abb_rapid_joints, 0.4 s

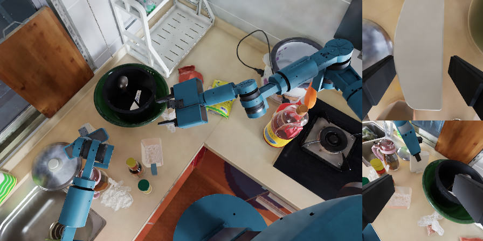R joints 164 -71 -6 101 32 -36 -140, 540 -9 282, 46 70 -54, 88 -45 15, 72. L joints -126 -88 139 -77 -10 81 -44, 661 251 115, 42 -2 -91, -5 -100 0, 63. Camera 207 139 1074, 32 -22 -92, -56 -83 0
T_ROB_R: MoveAbsJ [164.1,-70.6,-5.8,101.5,31.8,-35.7,-139.6], vmax, fine, tool0;
T_ROB_R: g_MoveTo 72.0;
T_ROB_L: MoveAbsJ [-125.5,-87.7,139.3,-76.9,-10.5,81.2,-44.5], vmax, fine, tool0;
T_ROB_L: g_MoveTo 63.4;

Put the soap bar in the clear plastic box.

T_ROB_L: MoveAbsJ [-126.3,-87.3,139.2,-80.2,-11.1,84.7,-45.1], vmax, fine, tool0;
T_ROB_L: g_MoveTo 63.8;
